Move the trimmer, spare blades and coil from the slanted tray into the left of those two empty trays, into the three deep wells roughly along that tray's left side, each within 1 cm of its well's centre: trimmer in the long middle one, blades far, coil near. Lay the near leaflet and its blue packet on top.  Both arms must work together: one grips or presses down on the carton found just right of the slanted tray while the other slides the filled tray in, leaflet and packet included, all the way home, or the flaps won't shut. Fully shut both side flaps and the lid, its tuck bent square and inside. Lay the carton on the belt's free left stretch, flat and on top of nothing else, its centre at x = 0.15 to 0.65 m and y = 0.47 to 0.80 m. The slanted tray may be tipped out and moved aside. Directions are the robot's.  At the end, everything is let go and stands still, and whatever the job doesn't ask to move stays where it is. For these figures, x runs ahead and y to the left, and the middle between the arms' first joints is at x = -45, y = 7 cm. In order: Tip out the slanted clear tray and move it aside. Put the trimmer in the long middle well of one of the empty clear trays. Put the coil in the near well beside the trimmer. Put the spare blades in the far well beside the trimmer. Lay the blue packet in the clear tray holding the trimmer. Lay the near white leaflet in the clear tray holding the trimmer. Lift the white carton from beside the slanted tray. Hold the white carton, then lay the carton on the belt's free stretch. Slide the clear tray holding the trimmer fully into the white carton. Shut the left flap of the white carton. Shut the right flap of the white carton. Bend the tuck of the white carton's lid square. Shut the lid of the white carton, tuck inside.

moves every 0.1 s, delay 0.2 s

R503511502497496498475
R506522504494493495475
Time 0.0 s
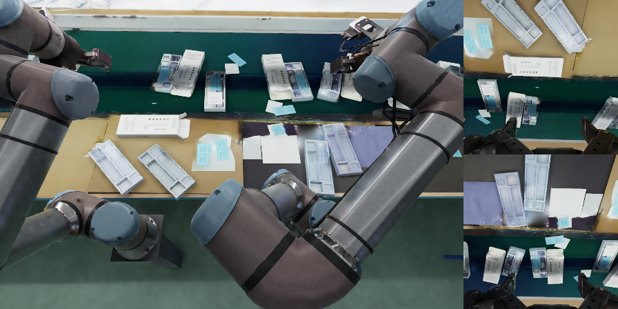C561 R589631395499587549400501497088 L406629393499586550400501496088

R512544509488485491475
R517562513483479487490
R523582517478472482484
R527597520474467479500
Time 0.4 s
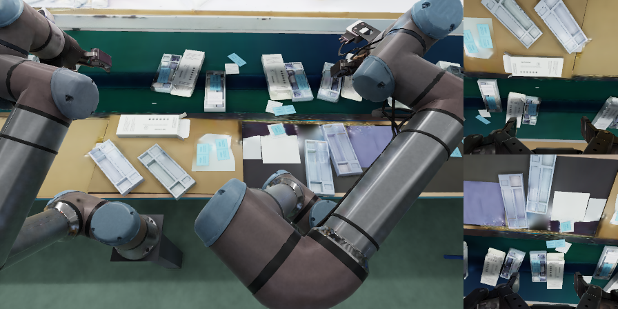C561 R591638396500590543401505489064 L406629393499586550400501496088

R529607522472464477500
R530612523470462476500
R531614526469461475500
R532614528469461475500
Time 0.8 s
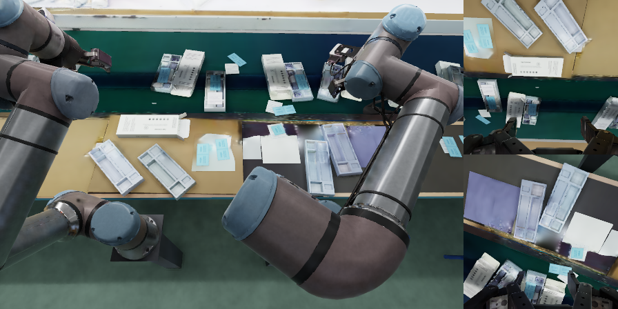C561 R598664402510597522412519457063 L406629393499586550400501496088

R532611535470462475500
R532608543470463476500
R531598554473466478500
R529590564475469480500
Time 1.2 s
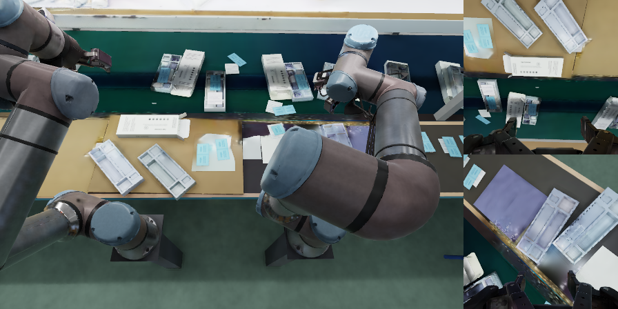C561 R605688409524597506432521430063 L406629393499586550400501496088

R527575575479473483500
R525564583482477486500
R523550591486482489500
R520539596489486491500
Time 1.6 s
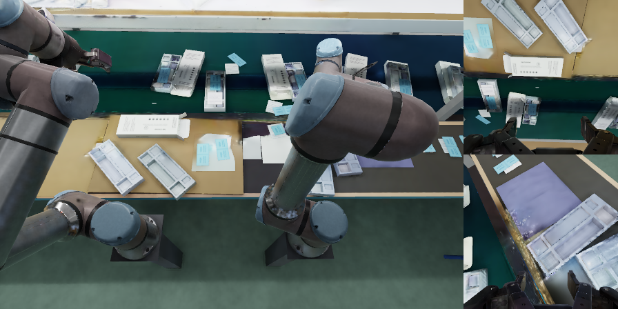C561 R612710428541591495457514411063 L406629393499586550400501496088

R518528598492490493500
R516520598494493495500
R513514589496495497500
R511510580497496498500
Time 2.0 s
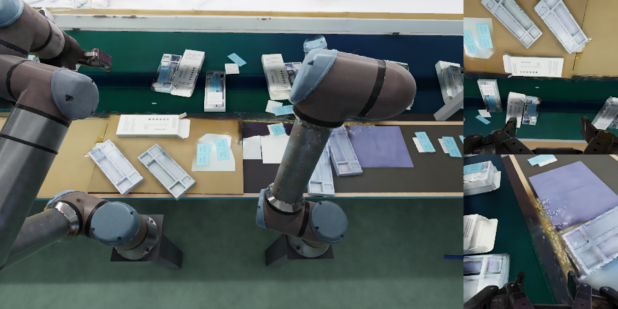C561 R616716448548588493466510406063 L406629393499586550400501496088

R508507563498497498500
R506505550
R503503533
R502502520
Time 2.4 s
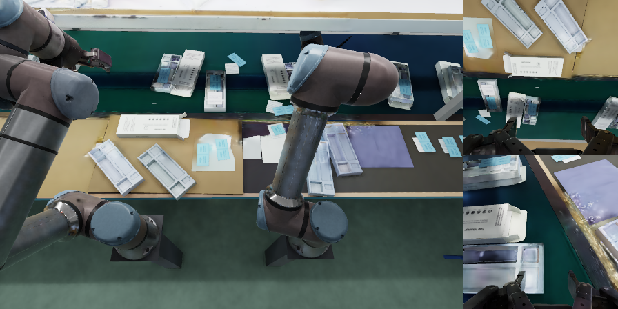C561 R618719466550587492469509405063 L406629393499586550400501496088

R501502511
R500502505
R500501502
hold
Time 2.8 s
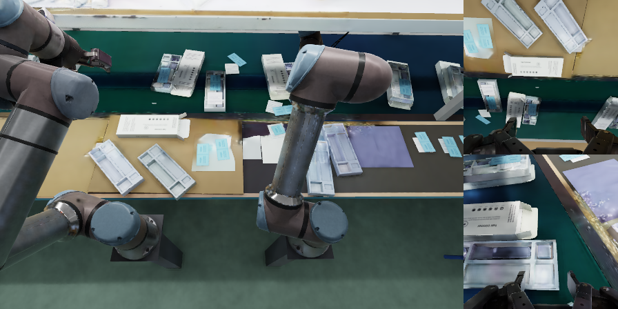C561 R618719471550586492470509405063 L406629393499586550400501496088

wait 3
R505509498
R510517497
R515525496
R520531495
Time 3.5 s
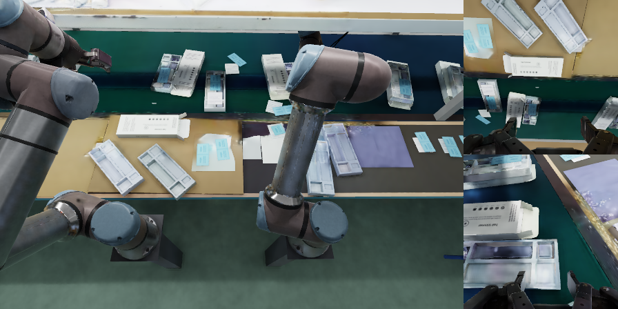C561 R618720471550586492470509405063 L406629393499586550400501496088

R518529495
R516526495
R513521496
R511518497
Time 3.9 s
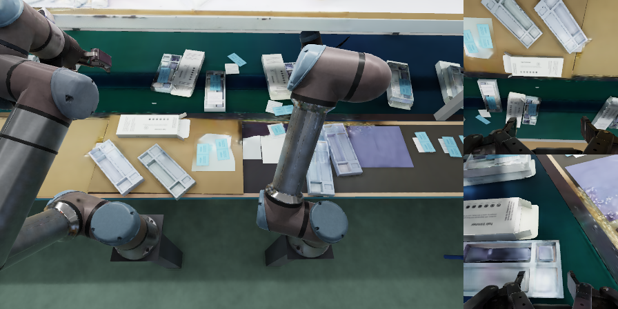C561 R622727471550586492470509405063 L406629393499586550400501496088

R508512498
R506508498
R504505499
R503503499
